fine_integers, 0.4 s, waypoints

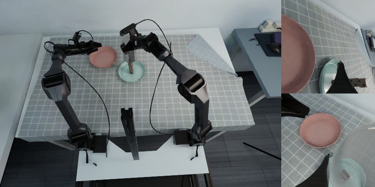R 449 46 272, 60 45 -66, 61 -79 1, 80. L 515 241 192, 50 -74 -45, -20 -60 77, 49. Camera -196 -7 937, 46 0 -89, -4 -100 -2
44933,4591,27176,-25119,-8557,-11321,7983,51499,24065,19165,21106,733,6922,4860

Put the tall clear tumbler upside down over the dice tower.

45249,4807,16844,-25043,-8575,-11147,3924,51519,24067,19176,21107,750,6909,4952
